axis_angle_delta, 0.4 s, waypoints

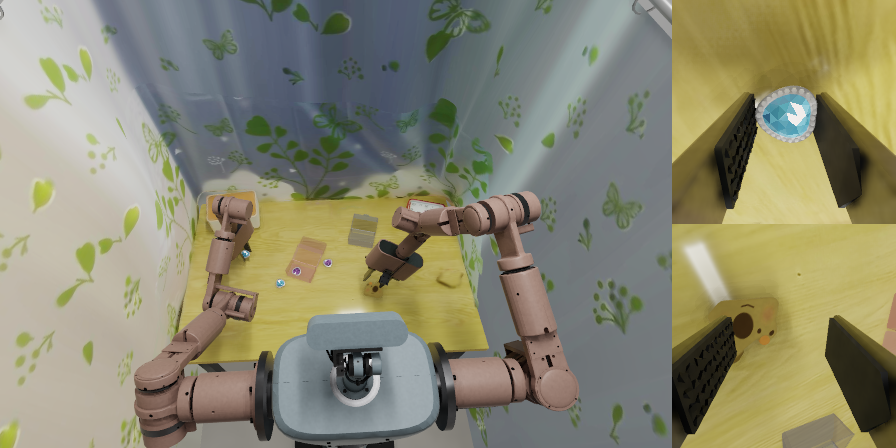R 393 -114 98, -2 37 -93, 29 89 35, 52. L 549 339 40, 5 -3 -100, 87 -49 5, 33. Camera -145 39 1278, 55 -3 -84, -5 -100 0

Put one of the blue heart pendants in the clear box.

right position: 0.0 0.0 0.0; gripper: 5.2
left position: 2.3 -15.1 3.4; rotation: -0.19 -0.43 -0.88 26.6; gripper: 2.8
